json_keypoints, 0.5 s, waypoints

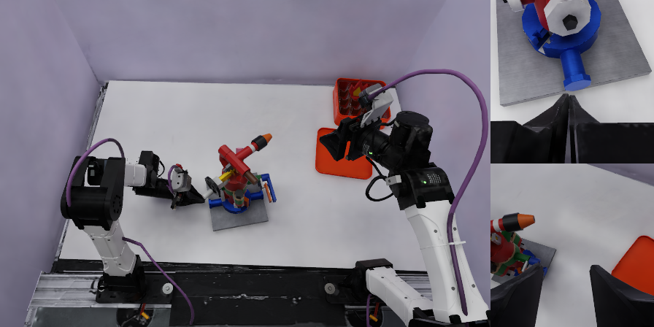R 285 -193 338, 78 54 -32, 52 -84 -16, 45. L 261 144 31, -2 -95 -30, -100 2 -1, 0. Camera -166 15 965, 51 0 -86, 0 -100 0
{"right": {"points": [191.7, -258.1, 375.4, 268.2, -165.8, 342.7, 302.2, -220.6, 332.5]}, "left": {"points": [263.3, 258.1, 67.1, 251.1, 144.0, 30.6, 271.1, 143.6, 30.8]}}

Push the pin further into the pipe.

{"right": {"points": [191.7, -258.1, 375.5, 268.3, -165.9, 342.7, 302.1, -220.4, 332.7]}, "left": {"points": [258.1, 251.5, 68.0, 247.2, 137.6, 30.4, 267.2, 137.4, 30.6]}}
